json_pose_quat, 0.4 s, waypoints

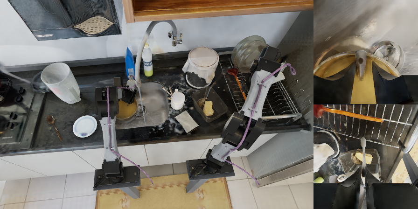R 285 -410 257, 31 -32 -90, -95 -20 -25, 7. L 514 168 -89, 48 -40 -78, -62 -78 2, 33. Camera -196 34 983, 52 -3 -85, -9 -100 -2
{"right": {"position": [0.285, -0.410, 0.257], "rotation": [0.022, 0.739, -0.634, 0.226], "gripper": 0.007}, "left": {"position": [0.514, 0.168, -0.089], "rotation": [0.119, 0.891, -0.307, 0.312], "gripper": 0.033}}

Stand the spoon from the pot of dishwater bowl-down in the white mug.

{"right": {"position": [0.284, -0.410, 0.257], "rotation": [0.022, 0.739, -0.634, 0.225], "gripper": 0.000}, "left": {"position": [0.515, 0.170, -0.092], "rotation": [0.113, 0.888, -0.314, 0.316], "gripper": 0.000}}
